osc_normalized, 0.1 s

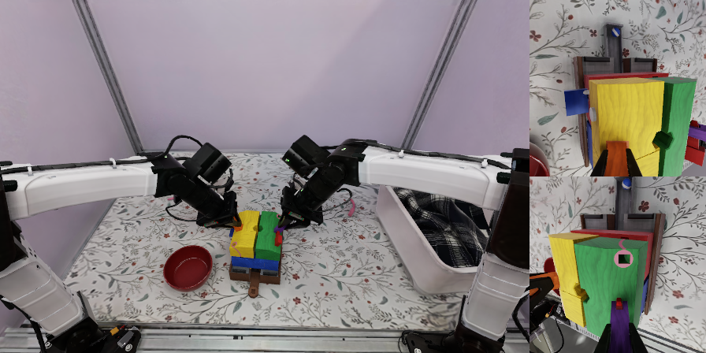R 229 -29 159, 6 47 -88, -6 -88 -47, 15. L 245 95 141, 18 -47 -86, -7 -88 47, 15. Camera -172 9 649, 77 2 -64, 2 -100 -1

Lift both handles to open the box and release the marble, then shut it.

[-0.004, 0.003, -0.019, -0.007, 0.006, 0.002, 1.00, -0.009, 0.000, -0.016, 0.009, 0.010, -0.006, 1.00]
